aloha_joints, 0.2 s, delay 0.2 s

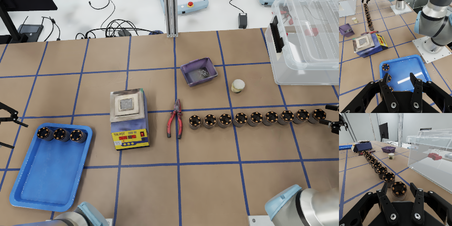R joints 25 -65 115 -97 -38 -140, 473 -590 64, 54 70 -46, 79 -61 -1, 72. L joints -43 -91 -103 -104 78 159, 381 502 230, -17 -47 -86, -94 34 0, 70. Camera 179 -8 793, 41 4 -91, -3 -100 -6
[-0.754, -1.590, -1.796, -1.809, 1.364, 2.772, 0.79, 0.429, -1.126, 2.007, -1.700, -0.665, -2.442, 0.82]

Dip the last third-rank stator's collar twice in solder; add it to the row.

[-0.754, -1.590, -1.796, -1.809, 1.364, 2.772, 0.80, 0.421, -1.164, 1.991, -1.645, -0.670, -2.451, 0.82]
